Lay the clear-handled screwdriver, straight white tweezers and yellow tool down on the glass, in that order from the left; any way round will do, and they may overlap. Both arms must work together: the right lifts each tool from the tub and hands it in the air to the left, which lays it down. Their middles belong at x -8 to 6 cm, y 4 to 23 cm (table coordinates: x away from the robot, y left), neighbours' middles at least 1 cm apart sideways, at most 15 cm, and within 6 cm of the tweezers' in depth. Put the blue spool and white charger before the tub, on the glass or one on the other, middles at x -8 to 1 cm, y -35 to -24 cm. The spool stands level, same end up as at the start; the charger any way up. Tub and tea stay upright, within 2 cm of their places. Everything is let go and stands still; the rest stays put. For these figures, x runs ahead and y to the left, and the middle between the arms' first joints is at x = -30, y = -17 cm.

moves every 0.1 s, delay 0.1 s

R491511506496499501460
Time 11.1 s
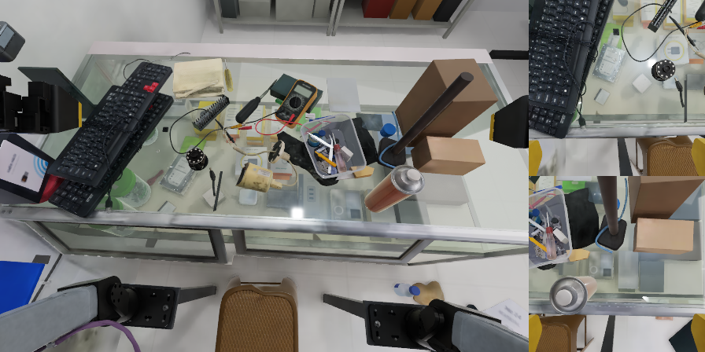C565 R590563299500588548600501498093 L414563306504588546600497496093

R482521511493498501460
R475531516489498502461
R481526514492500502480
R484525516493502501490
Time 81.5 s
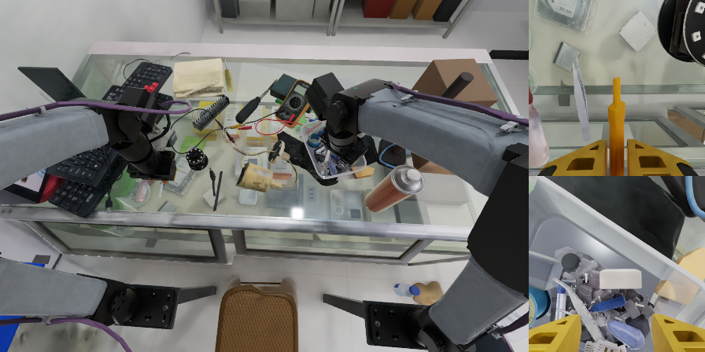C565 R547624328532591527566499425041 L433629310501600504600500496008

L500500496
L500500496
L500500497
L500500498
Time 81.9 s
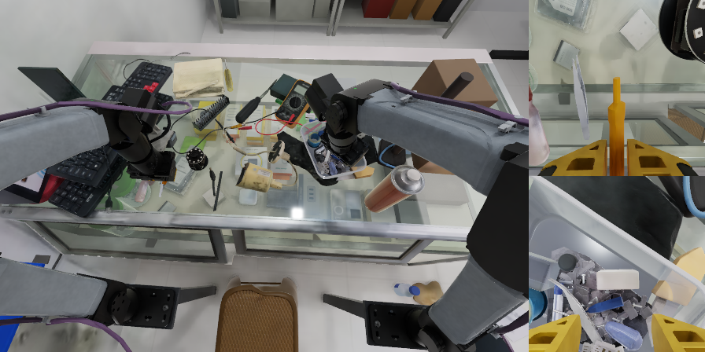C565 R547625327532591527566498425041 L433629309500600503600500496008

hold
hold
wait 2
R502505502500500500506 L500510500
R505508504499500500506 L500518500
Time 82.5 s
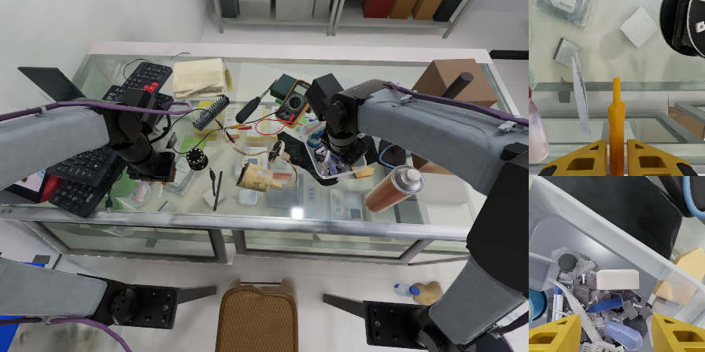C565 R547625327532591527566498425044 L433629309500600502600500496008

R506511505499500499500 L500523501
R506510506 L501518507503500499500
R507510507 L502512512506501499500
R506509509 L502509514506501499500
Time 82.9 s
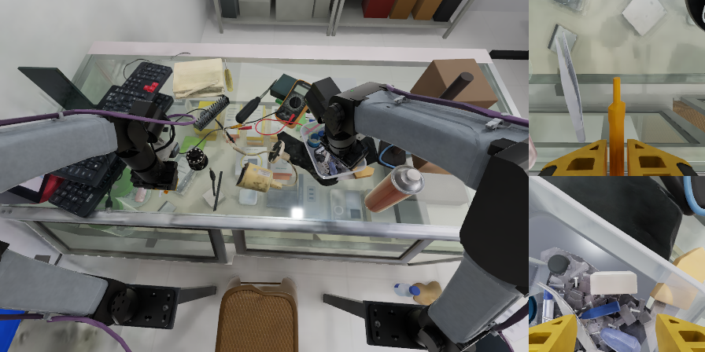C565 R548627327534591524566496425047 L432636305499600497600501496008

R506511508 L502509513506500499500
R506513506 L502509512505500499500
R506514505 L501508511505500499500
R506514504 L501508511505501499500
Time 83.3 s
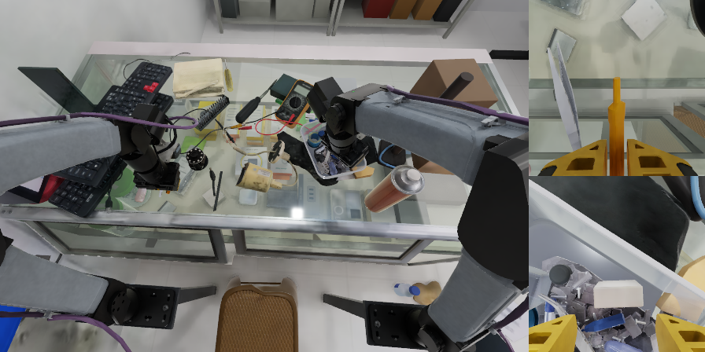C565 R549629329533591525565497424047 L432638306500600498600500496008

R506514504 L501508510505501499500
R505511503 L501506510504500499500
R505508502 L501503510504500499500
R504506502 L501501510505501499500
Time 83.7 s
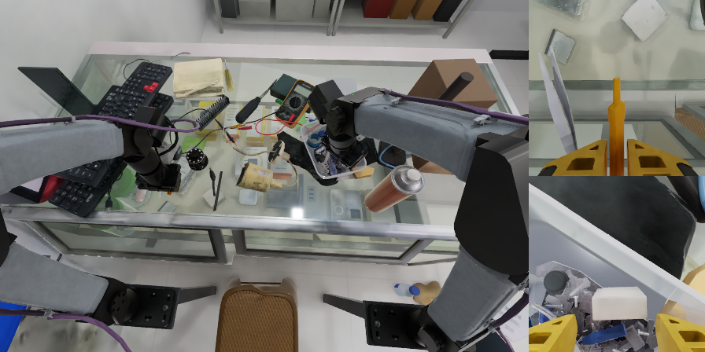C565 R550631330533591525565497424047 L432640306500600498600500496008

R504506501 L501500511505501499500
R504506501 L501500510505500499500
R504506501 L501500510504500499500
R504504500 L501500508504500499500
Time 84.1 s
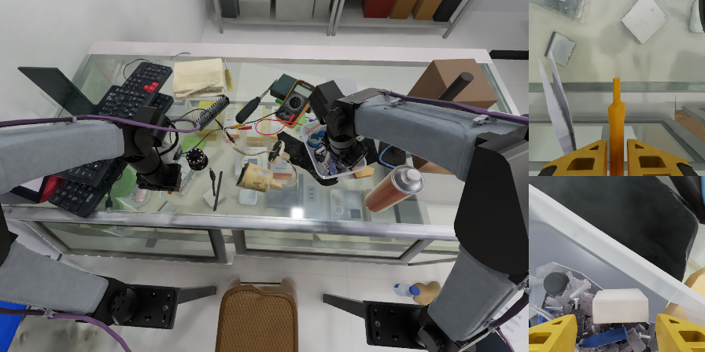C565 R550632330533591525566497425047 L432640307500600499600500496008

R502502501 L501500506
L500500503
L500500501
hold
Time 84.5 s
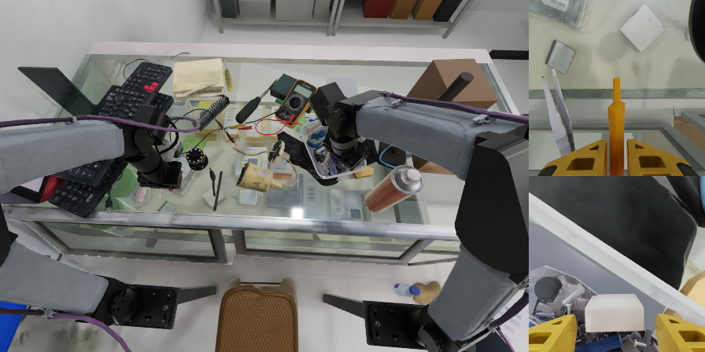C565 R551633330533591525566496425047 L433641309500600502600500496008

hold
hold
hold
R500500499500501500495 L501499499499501500514
R499500500500501500495 L501499499500501500513
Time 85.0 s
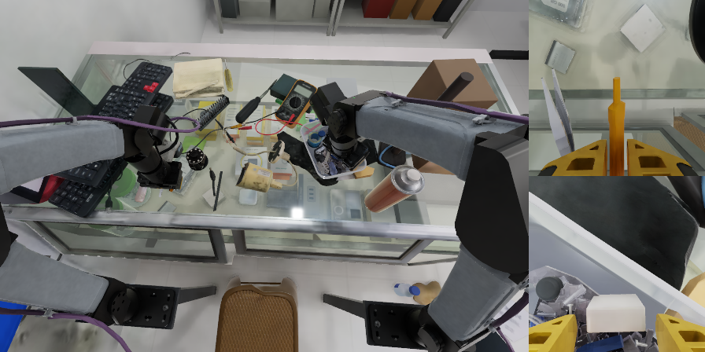C565 R551633330533591525566497425045 L433641309500600502600500496012

R499500500500501500494 L500499499500500500508
R499500500500501500494
R499500500500501500494
R499500500500501500494
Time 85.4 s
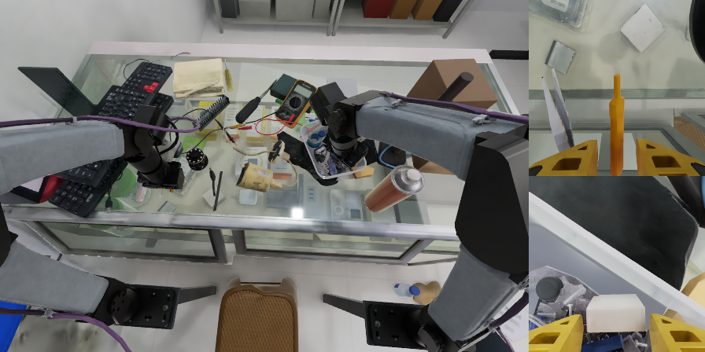C565 R551633330533591525566497425038 L433641309500600502600500496020

R499500501500501500494
R499499500500500500494
R499499501500500500495
R499499501500500500495
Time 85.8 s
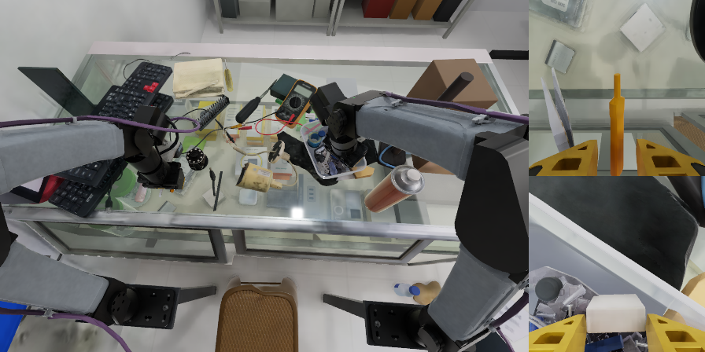C565 R551633330533591525566497425034 L433641309500600502600500496020

R499495500500500500507 L500487500
R499490500 L500475499
R500483500 L500464499
R501476501 L501455501
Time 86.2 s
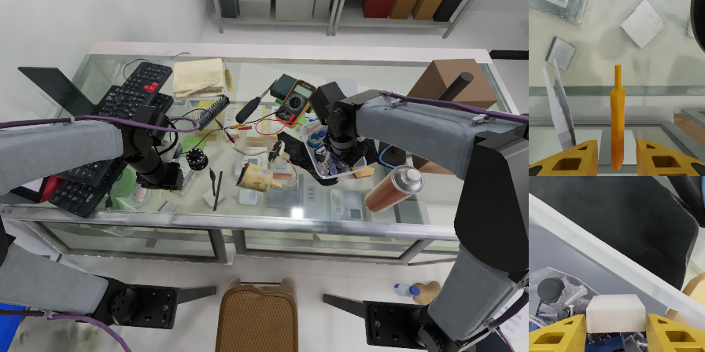C565 R551633330533591525566497425034 L432639308500600501600500496020

R501470499 L501452501
R502466496 L500454496
R499460486500498500500 L499456492
R496453478500497500500 L499456491
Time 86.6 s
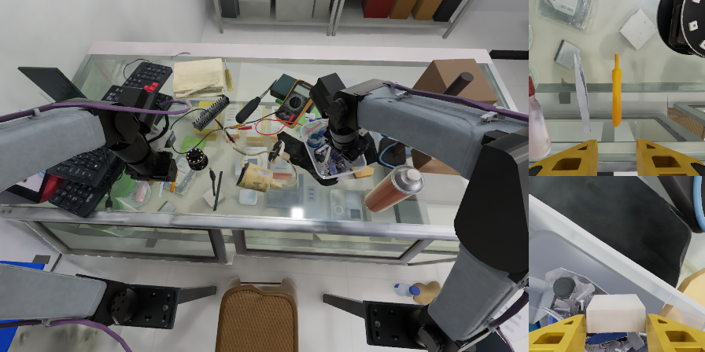C565 R551628331534591524566496425034 L433626308500600504600500496020

R491454467502495501500 L500467492
R486459460503493502500 L500478494
R486470457502493501500 L500488495
R488483454500494500500 L501490498
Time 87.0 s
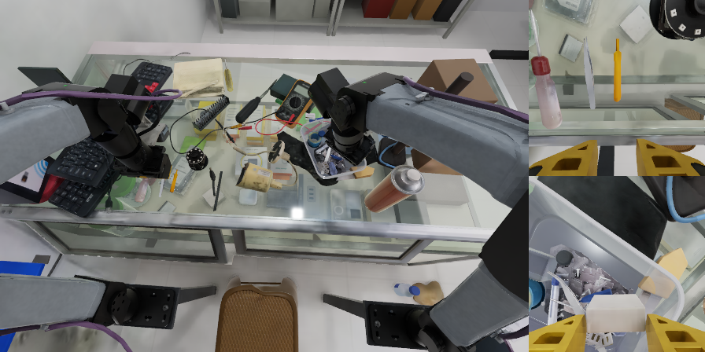C565 R548619323532591527569497428034 L432619307500600502600500496020

R489490453500495500500 L501490501
R490492452500494500500 L501490502
R490495457502495501500 L501491503
R492498464503496501500 L501493502
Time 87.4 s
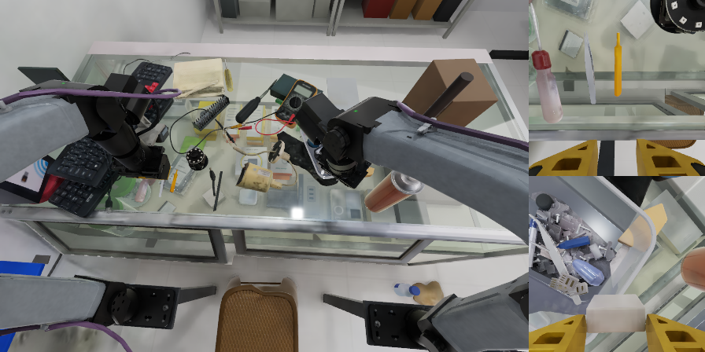C565 R543619309531591527574494433034 L432618306500600501600500496020

R494501471503497501500 L501496501
R495499483504498502500
R496499491505499503500
R497500495506499504500
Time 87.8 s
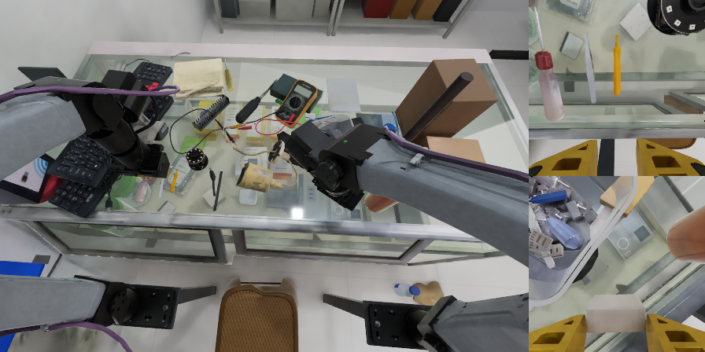C565 R541622300532591526576492436034 L432617306500600502600500496020

R497501495505499503500
R496500496505499503500
R495498498505499503500
R496500497505498503500
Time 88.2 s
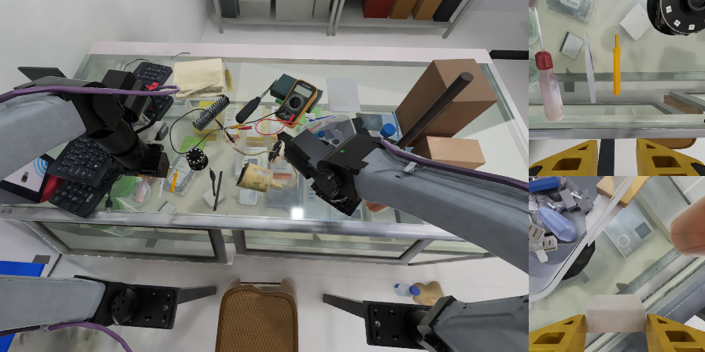C565 R540625299531591527576493436034 L432617306500600502600500496020

R498501496504498502500
R498501496504498502500
R497498498504499503500
R498496499504499502500
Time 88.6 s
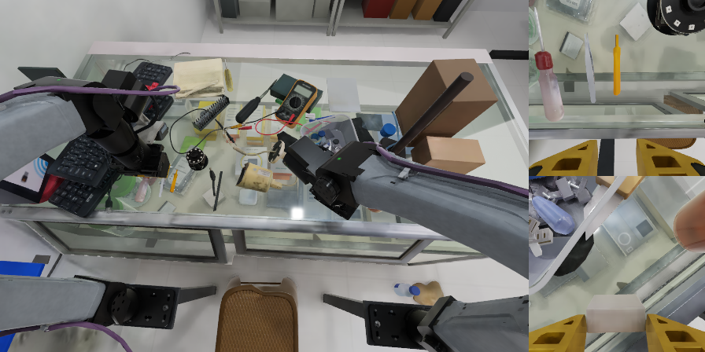C565 R540628297530591527577493436034 L432617306500600502600500496020

R498494499504499502500
R499494498503499502500
R499494498503499502500
R500494498503499502500
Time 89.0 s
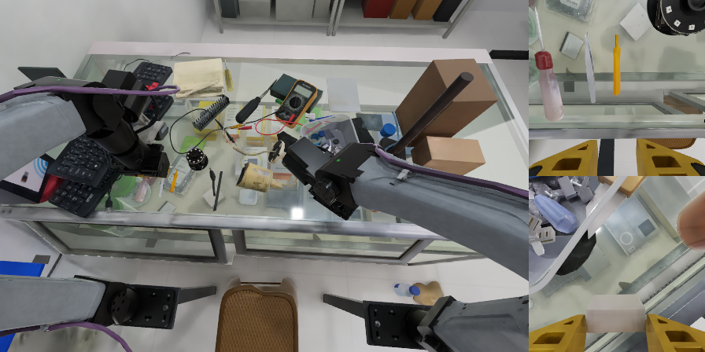C565 R539628297530591528577494436034 L432617306500600502600500496020

R499493499503499502500
R499493501503499501500
R499496502
hold
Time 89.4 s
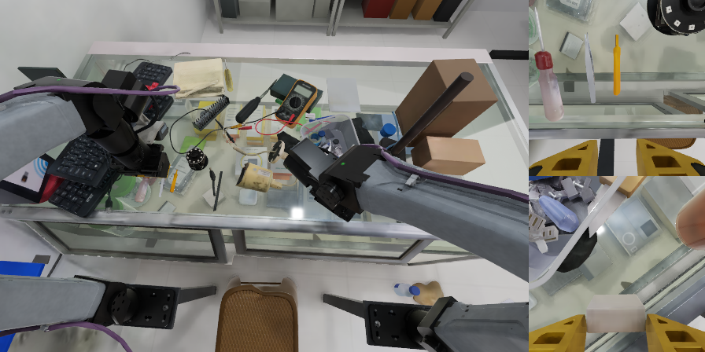C565 R539626297528591530577497437034 L432617306500600502600500496020

hold
hold
hold
R500510499
R500519499
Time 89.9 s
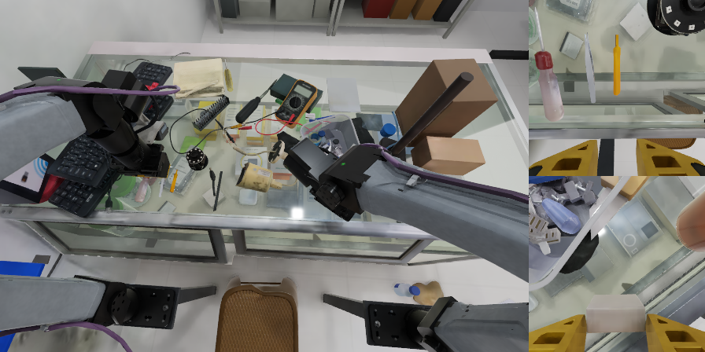C565 R539626297529591531577497437034 L432617306500600502600500496020

R500523499
R499524501
R498522502
R499520501
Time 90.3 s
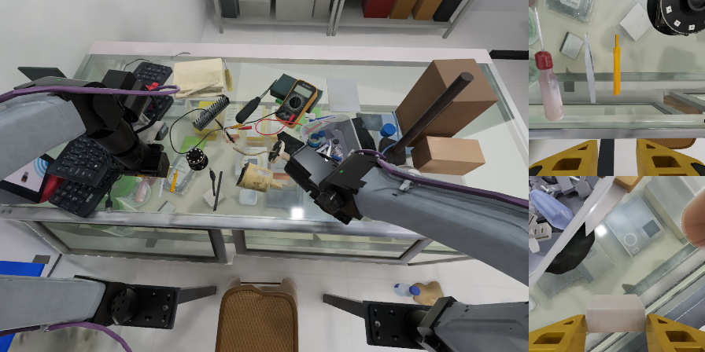C565 R540630297528591532578498437034 L432617306500600502600500496020

R499516501
R500512500
R500511500
R501510499
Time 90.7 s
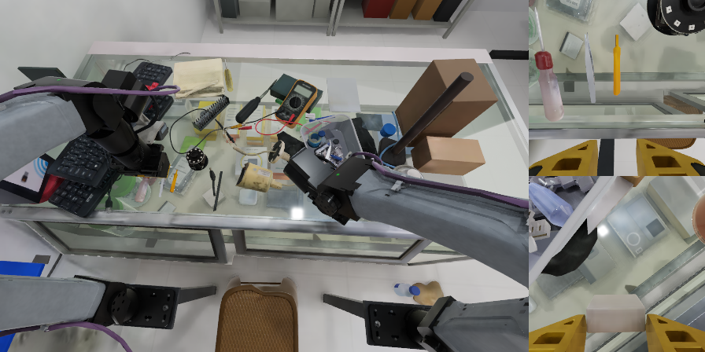C565 R539633298527591533578500437034 L432617306500600502600500496020

R501510498498500498514
R502510498497500498511
R502510498497500498506
R502508498497500498500
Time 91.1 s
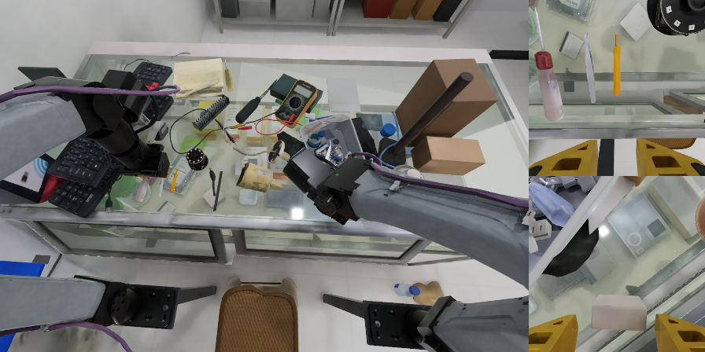C565 R539634298527591532578499437046 L432617306500600502600500496020

R501505499
hold
R498490497
R495479495
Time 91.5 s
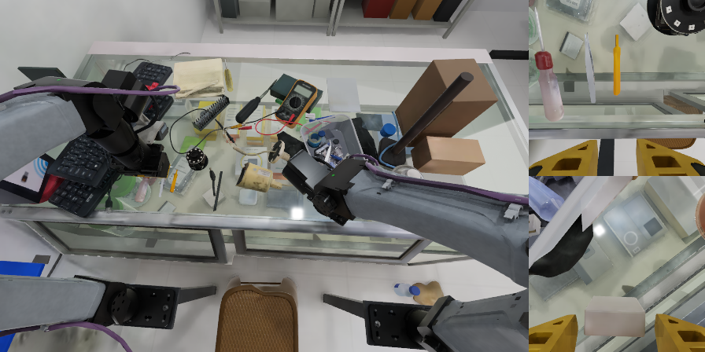C565 R539635297529591531578497437046 L432617306500600502600500496020

R495463494
R494449495
R496448505500495502495
R499454513498490502495
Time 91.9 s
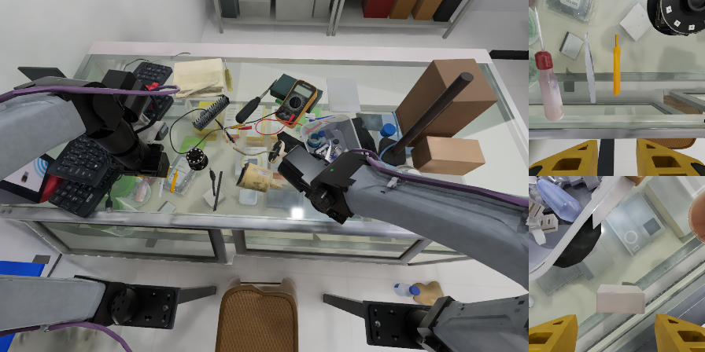C565 R537628297528591531578497438045 L432617306500600502600500496020

R501469522495482501494
R501480529492476500494
R499485534491472501494
R494490537491469502494
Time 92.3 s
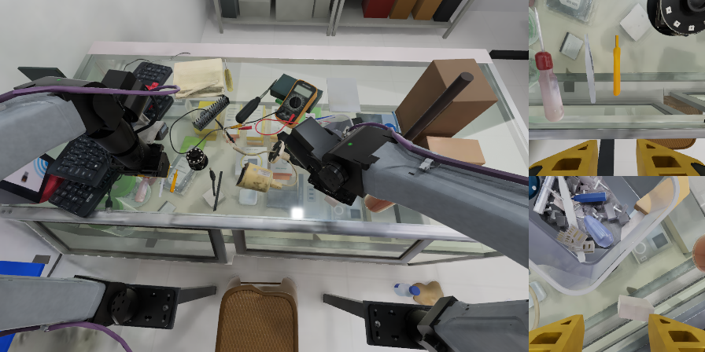C565 R537619306522592533588496452035 L432617306500600502600500496020

R490494539491468502494
R488494542492467503494
R487492544492467504494
R487491545493467505494
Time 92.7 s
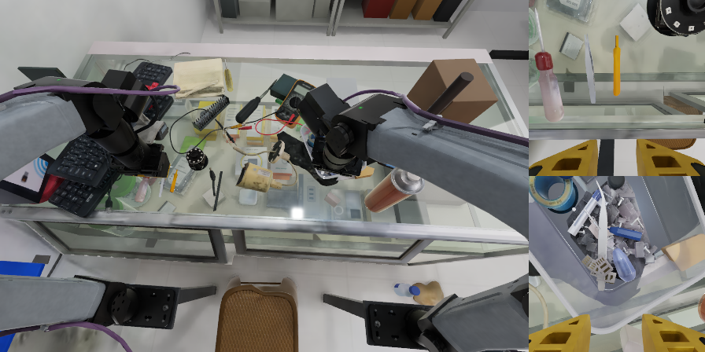C565 R537619317516594529596492475028 L432617306500600502600500496020

R488492544493467505494
R489494539493468504494
R492495525493475503494
R493499518493478503494
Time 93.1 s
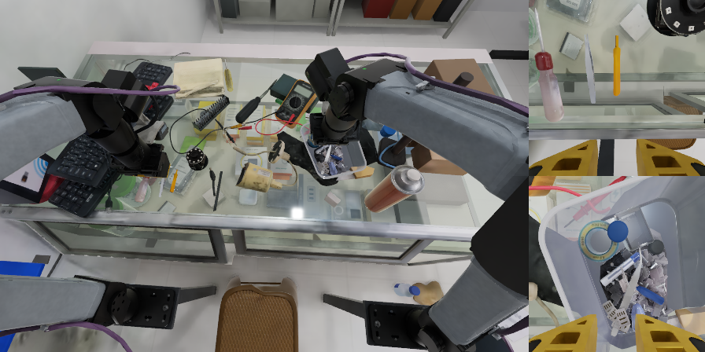C565 R534618333505596529600494502019 L432617306500600502600500496020

R494501513493480503494
R494503514494483504494
R496502510495487504495
R496502506496490504495
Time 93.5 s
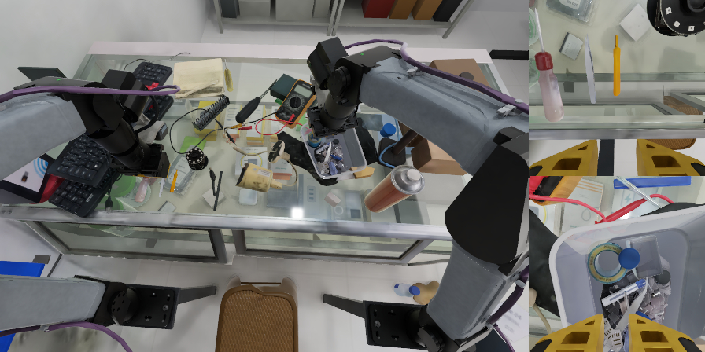C565 R534620338502597525598494519010 L433617306500600502600500496020

R496502505497491504495
R495502506498493504495
R496503507498494504500
R496503508498494504500
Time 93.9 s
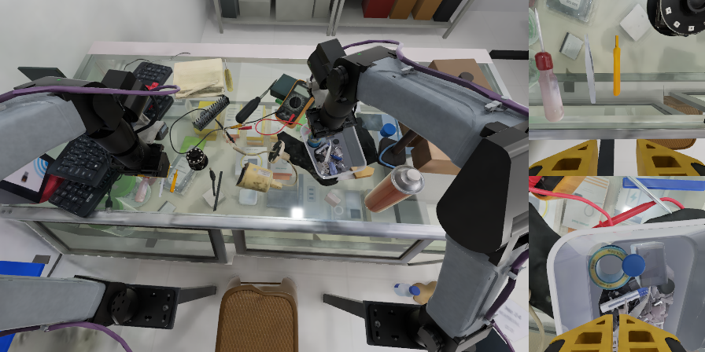C565 R533622339500598522596494526000 L433617306500600502600500496020

R496503508498494505500
R496501508499495505507
R496498506499496505500
R496496506500497505500
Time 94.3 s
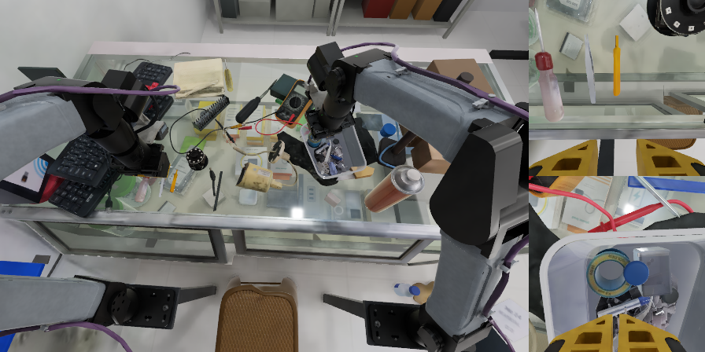C565 R533625340500598520595494530000 L433617306500600502600500496020

R496495505500498505500
R496495505500499505500
R496495505500499505500
R497495504500499505500
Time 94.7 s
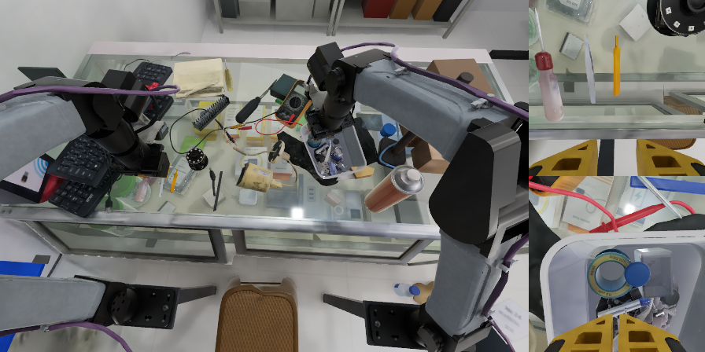C565 R533625340499598520595495531000 L433617306500600502600500496020

R497496504500499504500
R498498502
R498499501
hold
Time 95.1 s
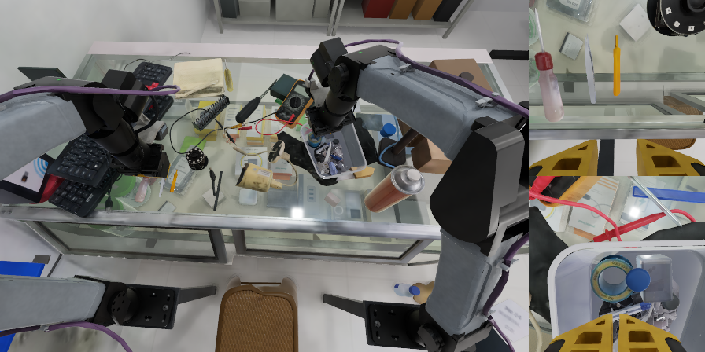C565 R533623341495598520595498532000 L433617306500600502600500496020

hold
hold
hold
R497511501
R493521503
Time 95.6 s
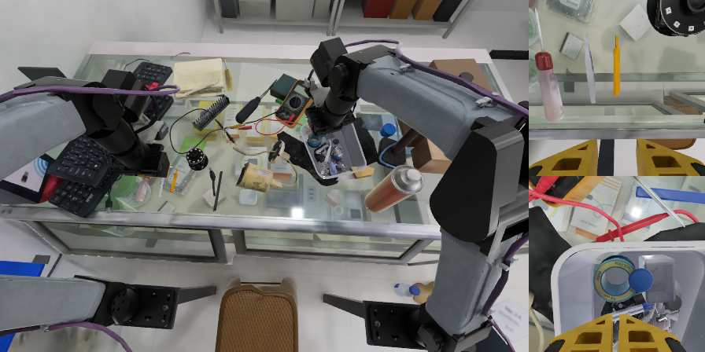C565 R532624341495598520595499532000 L433617306500600502600500496020

R493527504
R492528506
R494522505
R495518504
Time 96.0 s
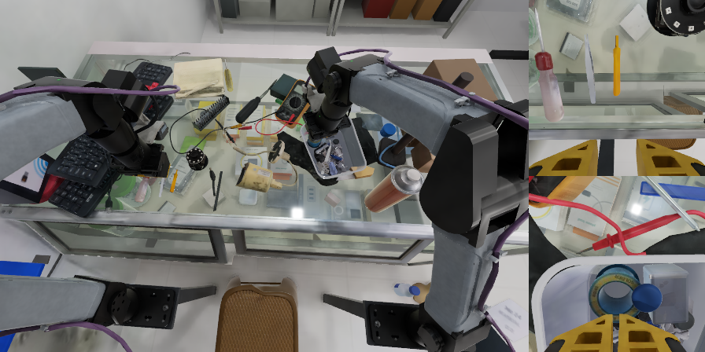C565 R532630342495598518595499532000 L433617306500600502600500496020

R495513502
R496510501
R497508498
R499508495
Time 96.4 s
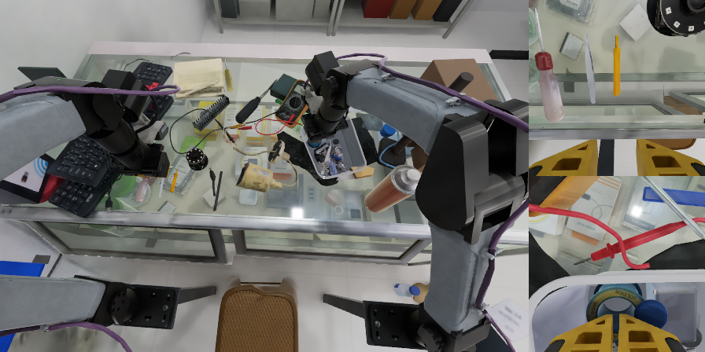C565 R531633344495598519595499532000 L433617306500600502600500496020

R499507492
R499506490
R499506489
R500506489
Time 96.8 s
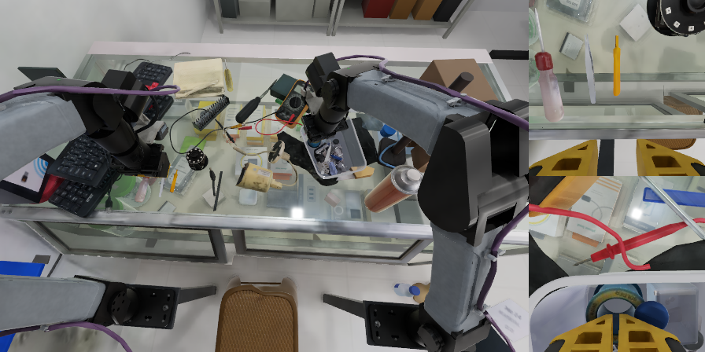C565 R531633344494598520595499532000 L433617306500600502600500496020

R501506490
R500506490
R500500489
R500493489
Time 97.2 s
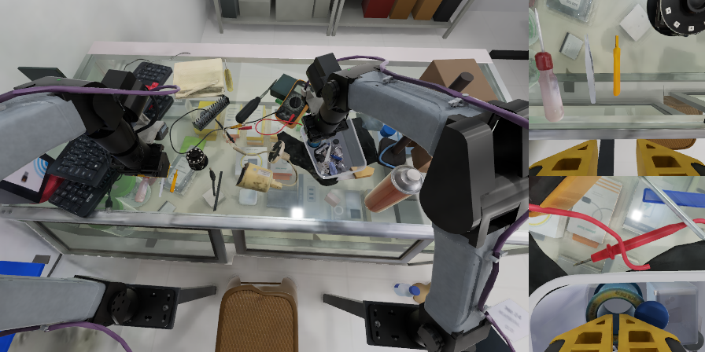C565 R531633344494598521595499532000 L433617306500600502600500496020

R502491502
R503489515
R506491523
R509498526
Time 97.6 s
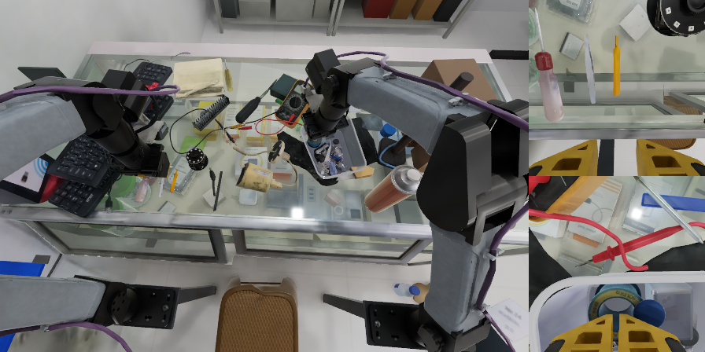C565 R531631346494598521595499532000 L433617306500600502600500496020

R512507512497500498500
R509510504497500498500
R503506500
R500502501
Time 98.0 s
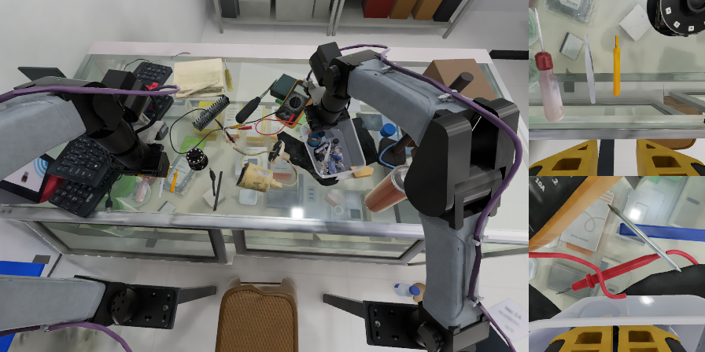C565 R533632350495598520595499531000 L433617306500600502600500496020

R501500497
R503500494
R504501489
R506500485
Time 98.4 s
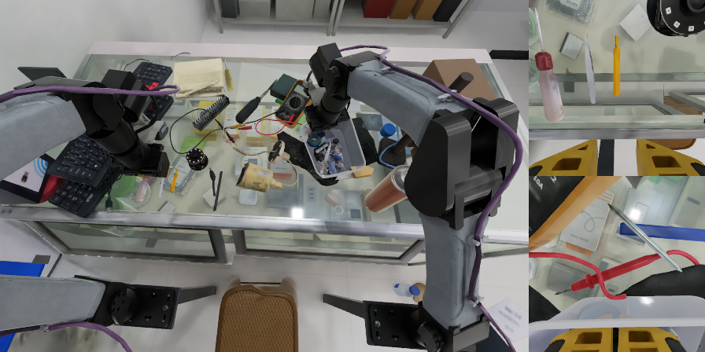C565 R533633350495598521595499531000 L433617306500600502600500496020

R507500482
R508500481
R507500482
R507500483
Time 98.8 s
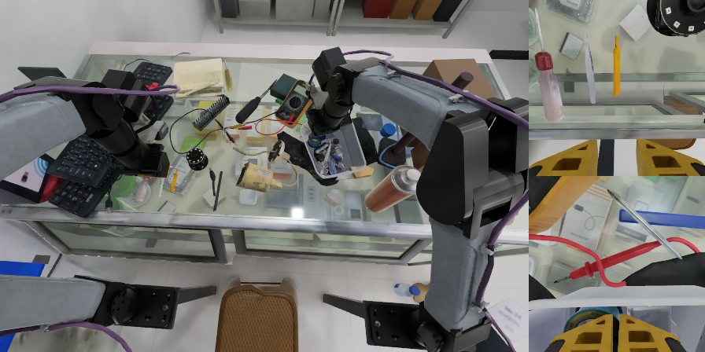C565 R534633348494597522595499531000 L433617306500600502600500496020

R505500487
R505500488
R504496490
R504492490
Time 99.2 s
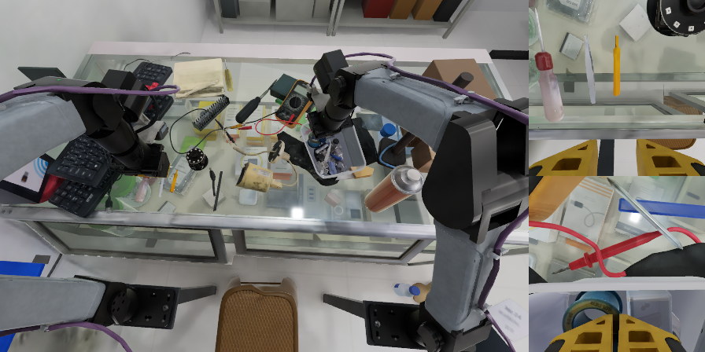C565 R535633346494597522595499531000 L433617306500600502600500496020

R504485490498497499500
R504479489499495499500
R503476489501489499500
R502474490504484500500
R500474492508479502500
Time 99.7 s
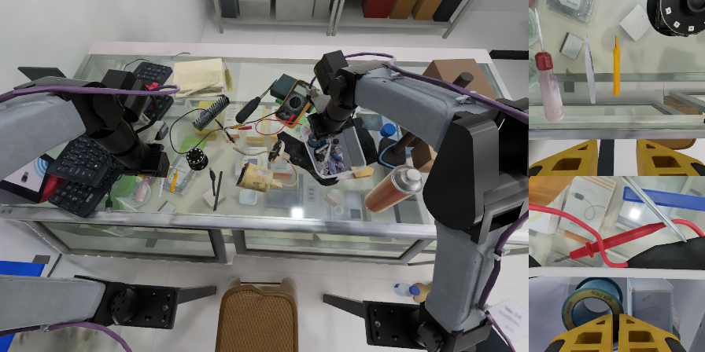C565 R535633344494598520593498537000 L433617306500600502600500496020

R499473495511476503500
R497474501514474504500
R495473506516473505500
R494474509517472506540
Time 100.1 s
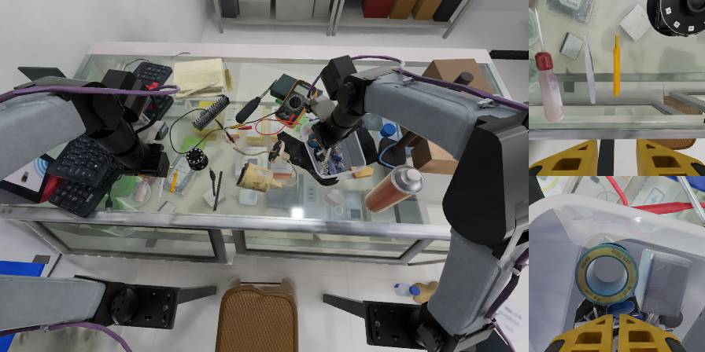C565 R536631339490598519583498556000 L433617306500600502600500496020

R493474509517472506540
R493475510518471506529
R493476511518471506508
R493476511518471507500
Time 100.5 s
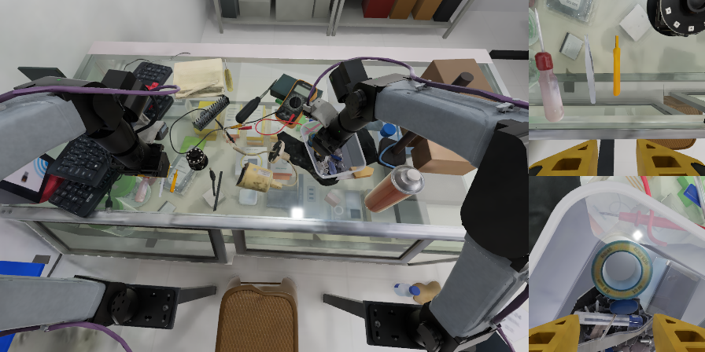C565 R536631338481596522565495576045 L433617306500600502600500496020

R493476512518471507500
R493479511517473507500
R492481510517475506500
R492482509515479506500
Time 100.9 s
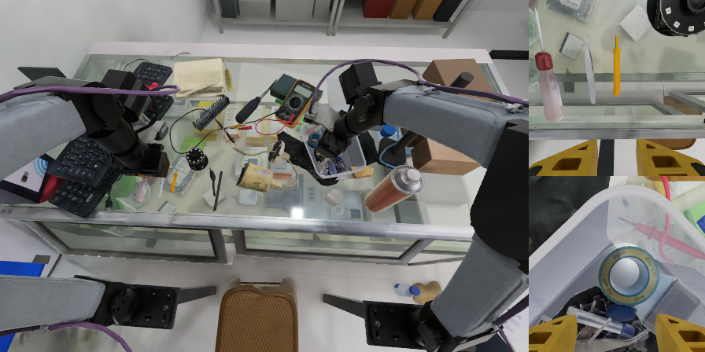C565 R536632339471593524545491589046 L433617306500600502600500496020

R492480508513486505500
R493478508511491505500
R494478507509495504500
R496478507508497504500
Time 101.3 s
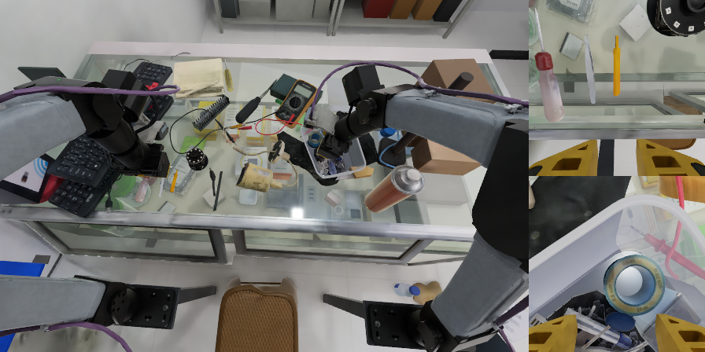C565 R535633339466591524533487594046 L433617306500600502600500496020

R496478507507498504500
R496478507507499504500
R497480507506499503500
R498486505505500502500
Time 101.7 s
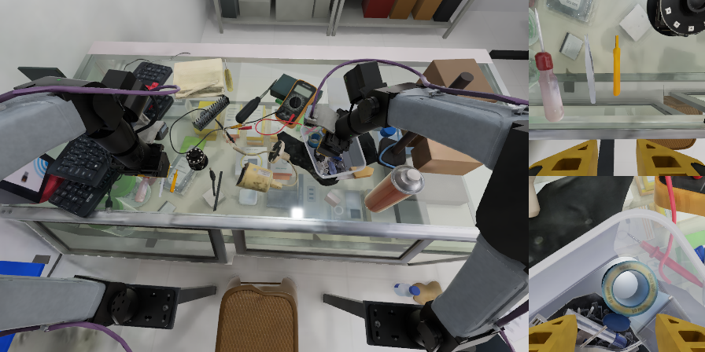C565 R535629340464589527531484594046 L433617306500600502600500496020

R499495503
hold
R501503499
R501503499
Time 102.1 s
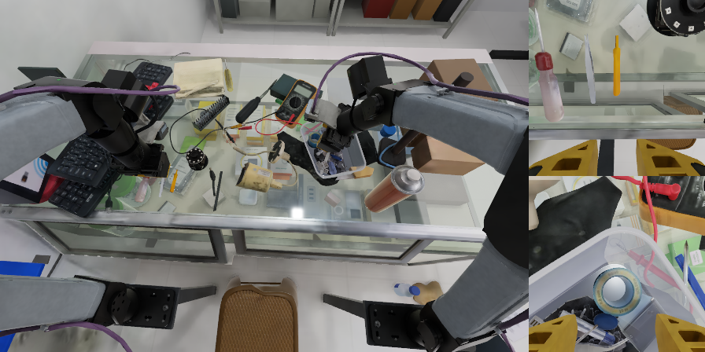C565 R534626341463588530531481593046 L433617306500600502600500496020

R501503499
R501502499
hold
R501502500
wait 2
R496507503
R493511505499502500500
R492513506
R491517505
